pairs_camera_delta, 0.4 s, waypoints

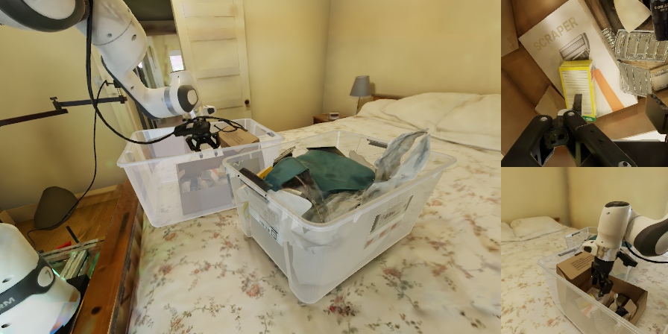R -184 -53 896, 20 82 54, -98 13 17, 66. Camera 431, -8 -89 -45

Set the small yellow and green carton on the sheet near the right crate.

position x=+53 y=+55 z=+58 rotation rx=+0.2 ry=-6.0 rz=-3.6 grip=-1
